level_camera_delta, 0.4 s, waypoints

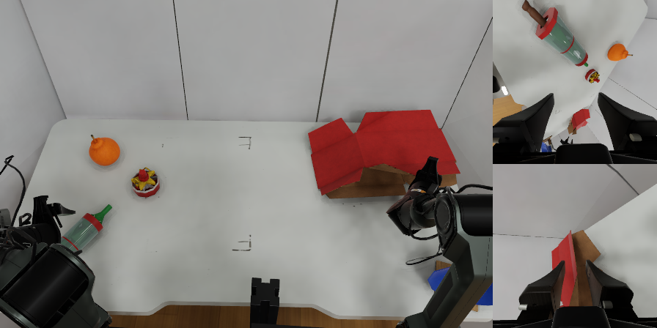R 443 849 607, 54 46 70, -9 87 -49, 36. L -372 819 453, 26 78 57, -20 -53 82, 78. Camera 980, 0 79 62, 100 0 0

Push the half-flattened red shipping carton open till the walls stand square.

R500522523507509492499 L497499500500501502501
